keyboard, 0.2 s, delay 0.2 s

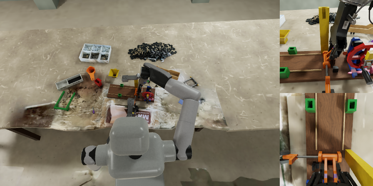R -24 1087 616, -20 98 3, 12 0 99, 26. L -57 1115 508, 12 51 85, 99 0 -14, 12. Camera 1145, -1 88 48, 100 1 0

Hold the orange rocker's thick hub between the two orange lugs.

R> x26 L> f1 w2 x12
